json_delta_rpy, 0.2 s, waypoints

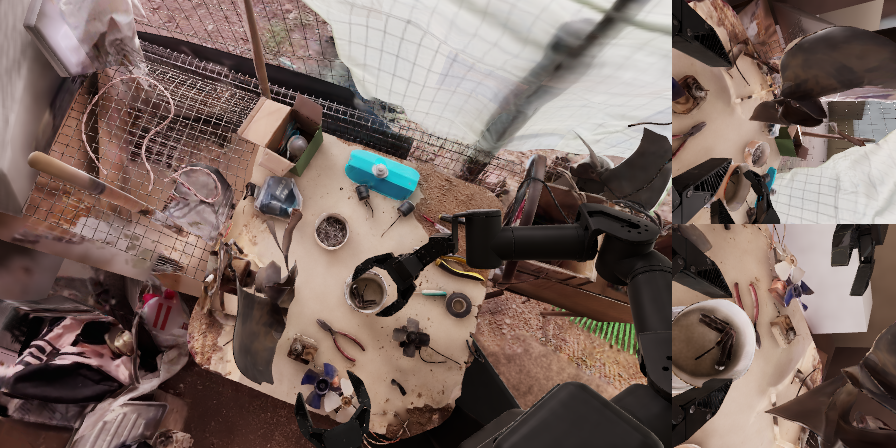R 362 64 89, -6 85 -53, 100 7 -1, 98. L 264 232 191, 96 -12 -26, -12 -99 0, 108. Camera 344 137 1088, 21 -11 -97, -50 -86 -1

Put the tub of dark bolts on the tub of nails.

{"right": {"position": {"x": 2.5, "y": 0.7, "z": 6.0}, "rotation": {"roll": 0.3, "pitch": -0.5, "yaw": -0.2}, "grip": 0.70}}
